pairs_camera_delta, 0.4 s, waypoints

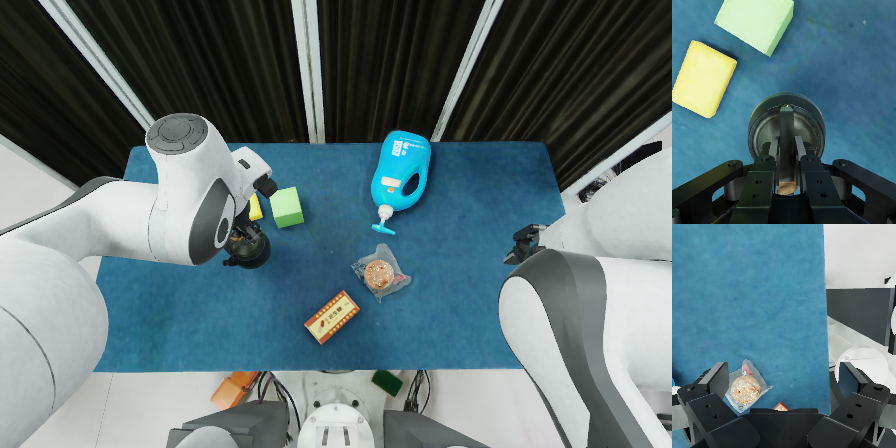R 271 101 542, 0 41 91, -8 91 -41, 85. L -184 13 718, 0 36 93, 72 64 -25, 10. Camera 849, 0 -38 -92

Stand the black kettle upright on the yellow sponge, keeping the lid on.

L: position x=-37 y=-80 z=+43 rotation rx=-1.1 ry=+0.8 rz=+1.1 grip=-10
